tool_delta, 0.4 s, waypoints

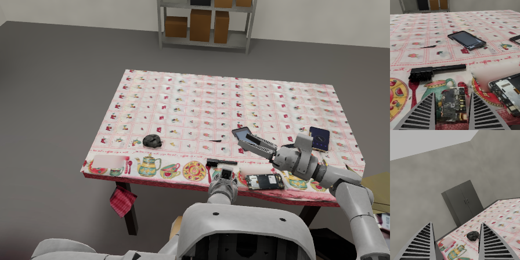R 203 739 713, -86 -2 51, 45 44 78, 81. L 161 971 720, 20 57 79, 97 1 -25, 59. Camera 988, 3 70 71, 100 -4 0

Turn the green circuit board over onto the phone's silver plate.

R500500500500500500501 L500500500500500500472
